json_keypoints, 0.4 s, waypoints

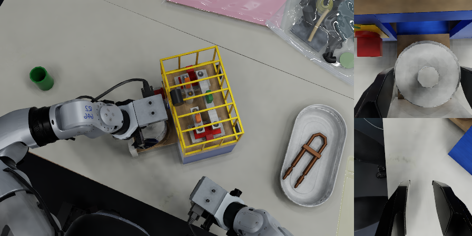R 178 -69 62, 11 66 -74, 99 -17 0, 24. L 281 78 60, 31 -42 -85, -80 -60 0, 66. Camera 101 -53 940, 24 9 -97, 37 -93 0
{"right": {"points": [164.5, -148.1, 150.9, 155.9, -65.3, 61.7, 199.6, -72.8, 61.6]}, "left": {"points": [243.6, 128.6, 162.5, 246.5, 52.4, 60.4, 315.2, 103.6, 60.0]}}

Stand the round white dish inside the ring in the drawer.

{"right": {"points": [164.3, -147.5, 151.0, 154.8, -64.4, 61.9, 199.7, -72.1, 61.7]}, "left": {"points": [244.6, 127.4, 162.9, 264.7, 62.9, 61.2, 300.8, 89.6, 61.2]}}
